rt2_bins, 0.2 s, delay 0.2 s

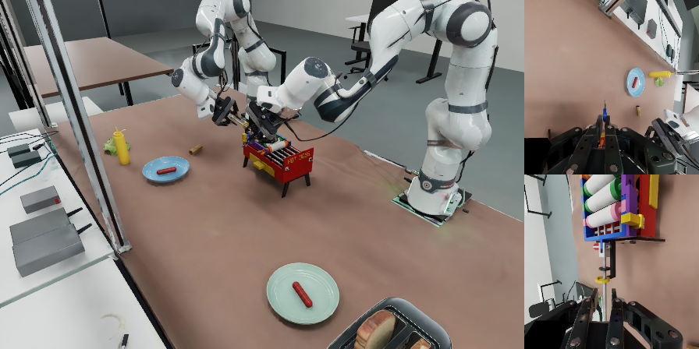R 346 -241 189, -72 0 -70, 70 -8 -71, 23. L 517 105 291, 17 -60 -78, 18 -76 62, 4. Camera 1126 908 806, -53 -65 -55, -78 63 0

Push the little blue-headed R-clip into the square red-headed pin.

0 128 128 128 128 128 128 188 114 113 131 121 149 146 255
